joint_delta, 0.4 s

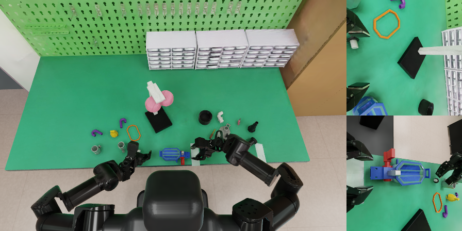R joints -36 -53 69 -99 -22 15 45, 382 -116 53, -2 67 -74, 100 2 0, 52. L joints -7 61 -52 -120 65 15 32, 403 169 65, 71 -30 -63, -34 -94 6, 87. Camera 28 -7 1248, 45 0 -89, 0 -100 0

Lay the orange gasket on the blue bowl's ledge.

R500500500500500500500501 L510417548524566511672505
